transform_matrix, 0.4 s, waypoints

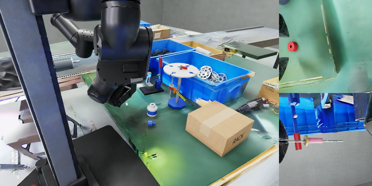R 263 35 158, 92 39 6, -2 -11 99, 3. L 186 280 33, 21 42 -88, -89 45 0, 34. Camera -246 -626 523, 51 70 -50, 81 -59 0
right matrix: -0.397 -0.022 0.917 0.263 0.913 -0.107 0.393 0.035 0.090 0.994 0.063 0.158; gripper: 0.003
left matrix: -0.394 -0.894 0.211 0.186 -0.790 0.447 0.419 0.280 -0.469 -0.001 -0.883 0.033; gripper: 0.034

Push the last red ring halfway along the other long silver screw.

right matrix: -0.398 -0.022 0.917 0.263 0.913 -0.108 0.393 0.035 0.090 0.994 0.063 0.158; gripper: 0.000
left matrix: -0.391 -0.896 0.210 0.188 -0.789 0.444 0.424 0.284 -0.473 0.000 -0.881 0.014; gripper: 0.035
